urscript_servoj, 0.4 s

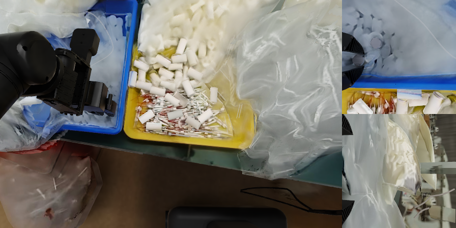R joints 9 -12 -57 -140 -3 55 77, 364 -437 246, 89 37 -27, 38 -92 -1, 94. L joints 49 110 30 -97 125 62 15, 349 400 44, -2 -15 -99, -10 -98 15, 18. Camera 175 241 780, 22 0 -97, 2 -100 1
servoj([0.1586, -0.2058, -0.9919, -2.4399, -0.0606, 0.9683, 1.3500]) # right
rq_move(0) # right
servoj([0.8552, 1.9184, 0.5288, -1.6873, 2.1872, 1.0831, 0.2607]) # left
rq_move(207) # left

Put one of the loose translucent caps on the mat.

servoj([0.7626, 1.8853, 0.5285, -1.7018, 2.2518, 1.1735, 0.3427]) # left
rq_move(225) # left
